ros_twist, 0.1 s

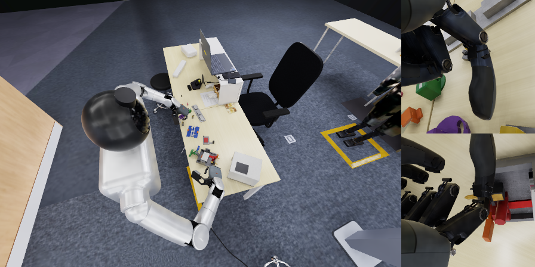R 322 -159 71, -31 13 -94, 39 92 0, 36, tips 22 90 50, 6 151 132, -22 87 78, -43 102 82, -63 120 75. L 306 375 54, -24 9 -97, -91 33 26, 22, tips 20 -59 62, 14 -131 134, -18 -101 59, -38 -117 63, -56 -130 67. Camera 177 -462 1081, 19 52 -83, 94 -34 0

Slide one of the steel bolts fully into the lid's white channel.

right_twist: {linear: {x: 0.000, y: 0.000, z: 0.000}, angular: {x: 0.00, y: 0.00, z: 0.00}}
right_gripper: {position: 0.040}
right_thumb: {thumb_x: 0.000, thumb_y: 0.000, thumb_z: 0.000}
right_index: {index_x: 0.000, index_y: 0.000, index_z: 0.000}
right_middle: {middle_x: 0.000, middle_y: 0.000, middle_z: 0.000}
right_ring: {ring_x: 0.000, ring_y: 0.000, ring_z: 0.000}
right_little: {little_x: 0.000, little_y: 0.000, little_z: 0.000}
left_twist: {linear: {x: 0.025, y: -0.010, z: -0.019}, angular: {x: -0.15, y: -0.54, z: 0.03}}
left_gripper: {position: 0.019}
left_thumb: {thumb_x: 0.000, thumb_y: 0.000, thumb_z: 0.000}
left_index: {index_x: 0.000, index_y: 0.000, index_z: 0.000}
left_middle: {middle_x: 0.000, middle_y: 0.000, middle_z: 0.000}
left_ring: {ring_x: 0.000, ring_y: 0.000, ring_z: 0.000}
left_little: {little_x: 0.000, little_y: 0.000, little_z: 0.000}
